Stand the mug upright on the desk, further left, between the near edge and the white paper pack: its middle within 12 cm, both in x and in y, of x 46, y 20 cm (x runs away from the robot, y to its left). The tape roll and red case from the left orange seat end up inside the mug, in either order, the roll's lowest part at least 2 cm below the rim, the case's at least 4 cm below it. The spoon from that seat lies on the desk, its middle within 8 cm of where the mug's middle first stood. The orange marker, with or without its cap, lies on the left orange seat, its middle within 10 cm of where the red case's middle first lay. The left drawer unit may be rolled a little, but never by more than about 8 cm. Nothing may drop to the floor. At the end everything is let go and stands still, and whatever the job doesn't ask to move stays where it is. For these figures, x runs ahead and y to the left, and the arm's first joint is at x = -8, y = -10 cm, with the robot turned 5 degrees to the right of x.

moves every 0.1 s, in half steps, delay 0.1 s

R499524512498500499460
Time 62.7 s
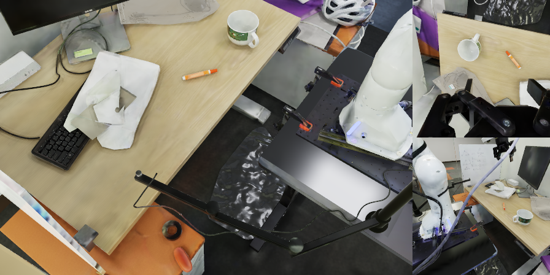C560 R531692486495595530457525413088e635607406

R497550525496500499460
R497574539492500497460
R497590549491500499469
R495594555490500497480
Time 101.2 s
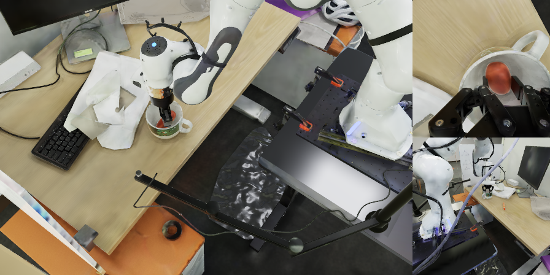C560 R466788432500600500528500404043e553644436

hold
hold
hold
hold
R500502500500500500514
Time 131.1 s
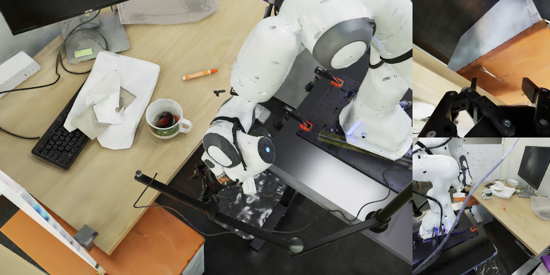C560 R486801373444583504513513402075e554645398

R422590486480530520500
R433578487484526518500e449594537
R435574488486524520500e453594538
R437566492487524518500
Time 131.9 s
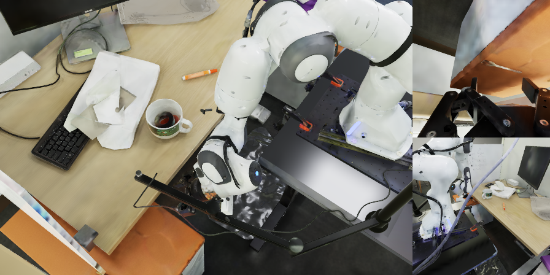C560 R471814374431572510490504401075e544663403

R469540495495514507500
R474538501498512503500
R476534503500510503500
R477532498500508503500e486550530
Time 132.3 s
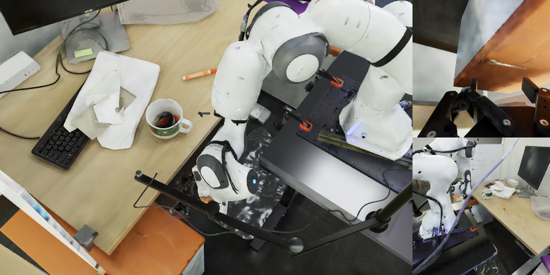C560 R467817375428568513483501401075e542668406

R478532497500510503500e485552531
R480532498500510503500
R484532501500508500500
R488528499
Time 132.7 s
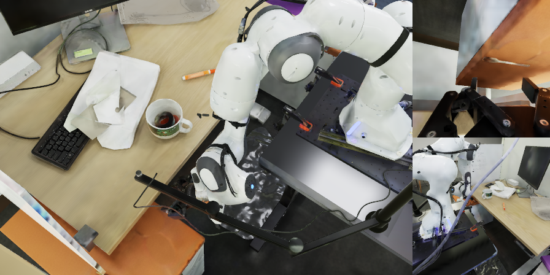C560 R464819375426566516478500402075e541671408

R492524497
R495520497
R496520495
R498520496
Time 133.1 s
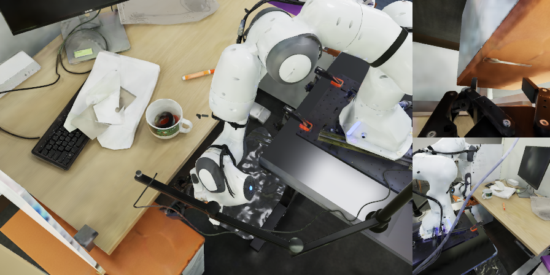C560 R464819375426565517478500403075e541673409

R498518499
R499514502
R499508502
hold
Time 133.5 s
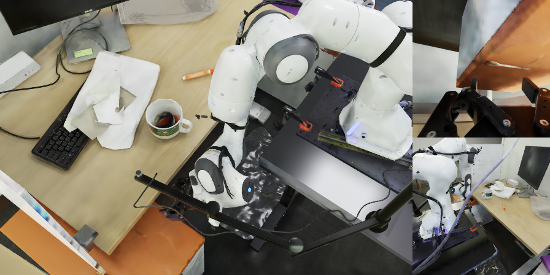C560 R463822375427566517478500403075e540675410

hold
R503496500
R503496500
R503498500
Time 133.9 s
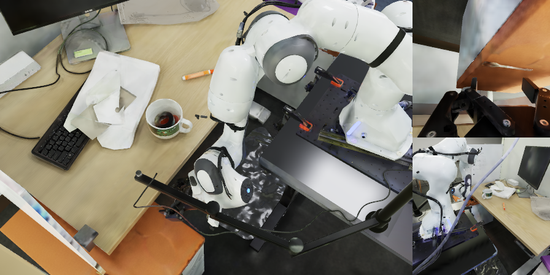C560 R463822374427566517477501403075e540676410

R502496501
hold
hold
hold
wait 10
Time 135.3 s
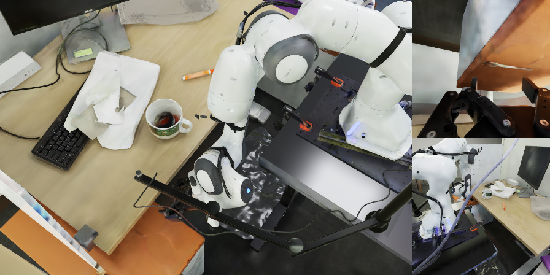C560 R463822374427566517477501403075e540676410

hold
hold
hold
hold
